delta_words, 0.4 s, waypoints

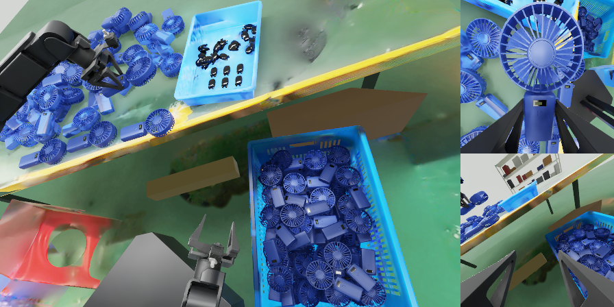R -198 583 107, 14 20 97, 87 44 -22, 71. L -464 427 505, 30 95 -3, 22 -10 -97, 47. Camera 561, -25 86 44, 96 28 0

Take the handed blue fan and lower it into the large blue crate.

R left 14 up 42 away 12 tipaway 14 ccw 14 tipleft 13 open 1 L right 69 up 27 near 91 tipnear 8 cw 1 tipright 13 close 43
